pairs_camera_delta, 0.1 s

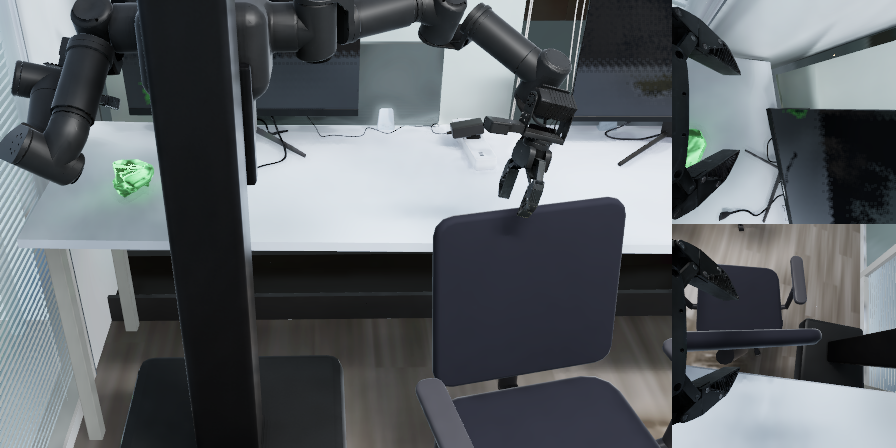R 377 -28 1819, -27 90 35, -19 -40 89, 101. L -594 -305 2109, 21 2 98, 97 16 -21, 108. Camera 1131, 0 -83 -56

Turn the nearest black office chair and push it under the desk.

R: position x=-3 y=+26 z=+12 rotation rx=+0.5 ry=+0.0 rz=+0.0 grip=-14
